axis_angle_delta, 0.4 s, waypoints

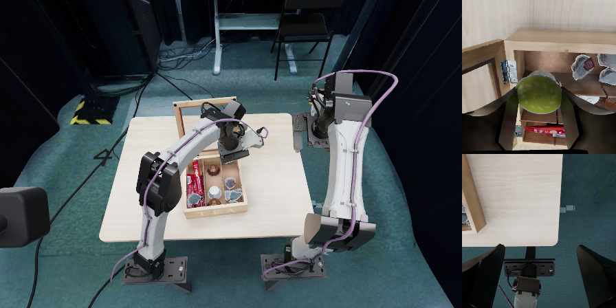R 277 -275 298, 43 -1 -90, -1 -100 1, 86. L 369 -29 124, 13 -31 -94, -99 -10 -10, 48. Camera -133 -29 884, 56 0 -83, -3 -100 -1

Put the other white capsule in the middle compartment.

right gripper: 8.7
left position: -3.5 5.3 0.4; rotation: -0.65 -0.73 -0.22 2.1; gripper: 4.5
